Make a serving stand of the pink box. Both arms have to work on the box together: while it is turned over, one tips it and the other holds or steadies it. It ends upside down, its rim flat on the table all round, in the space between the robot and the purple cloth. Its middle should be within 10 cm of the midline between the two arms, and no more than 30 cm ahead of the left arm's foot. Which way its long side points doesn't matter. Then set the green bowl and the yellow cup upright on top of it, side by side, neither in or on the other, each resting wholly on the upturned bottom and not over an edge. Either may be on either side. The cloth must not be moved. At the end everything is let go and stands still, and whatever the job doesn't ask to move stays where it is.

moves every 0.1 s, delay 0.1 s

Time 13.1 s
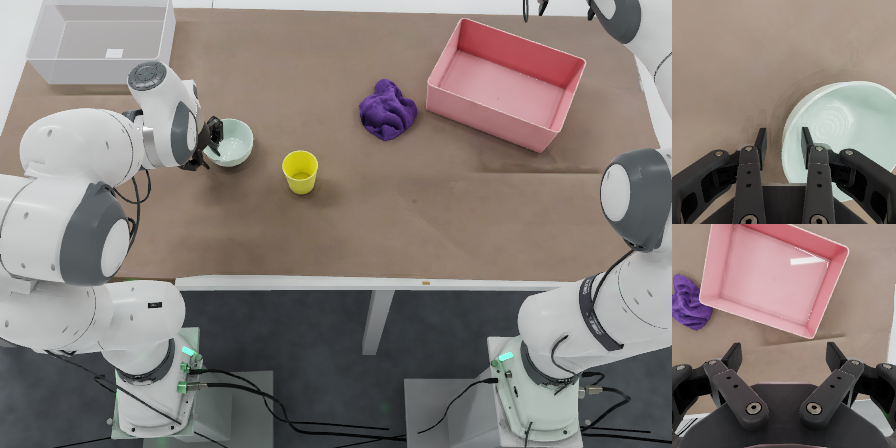C564 R609692452501600507599500486088e609644330 L431773426512598515562481576036e413644320

L500499498
L500499498
L500499498
hold
hold
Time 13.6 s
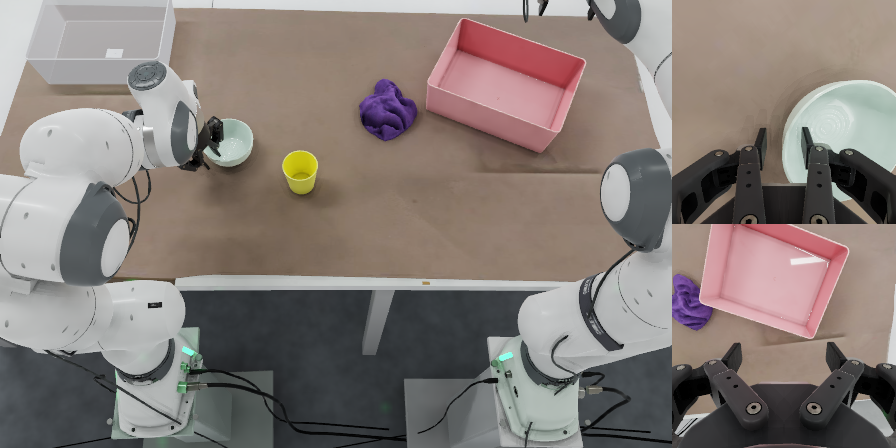C564 R609692452501600507599500486088e609644330 L431773426512598514562481576036e413644320

hold
hold
R507510501500502501495 L498486497
R513519502500504502495 L496473495
R521530503500506503484 L498459493
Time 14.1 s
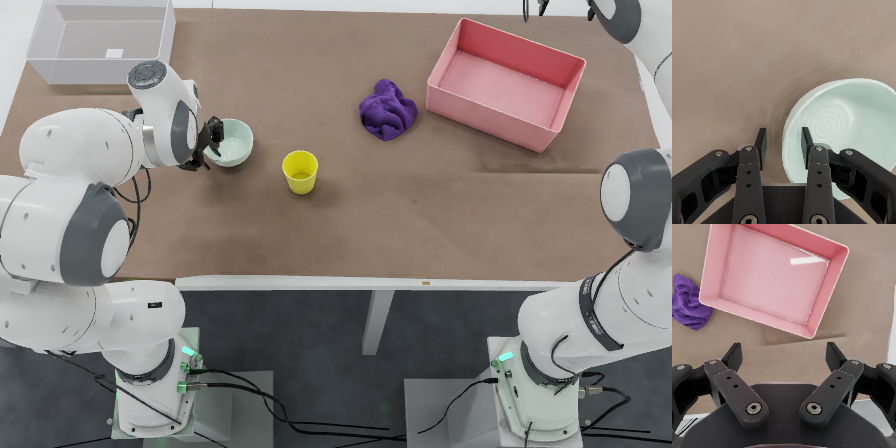C564 R610693452501600506599500486083e610644330 L432772426512598513562482576036e413644317

R525537504500508503489 L499450490
R525540504499508504490 L501447487
R515530502500507504500 L500460489
R514529503500507505489 L512471487501500501506
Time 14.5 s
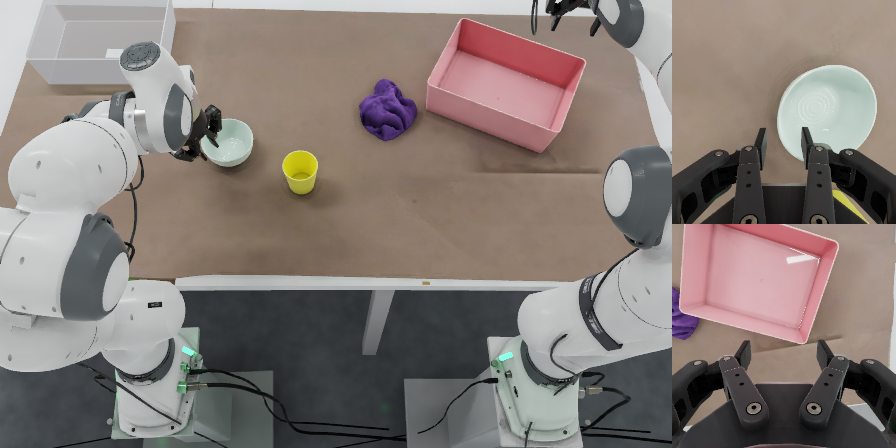C564 R619703453500600505598501479071e611644331 L432758424512598513564482575036e415645308

R515530503501507505489 L524481485500500501506
R519534504500509505490 L536485484500500501505
R515528503500507505500 L533489487
R515530504500508505490 L535489486500499501505
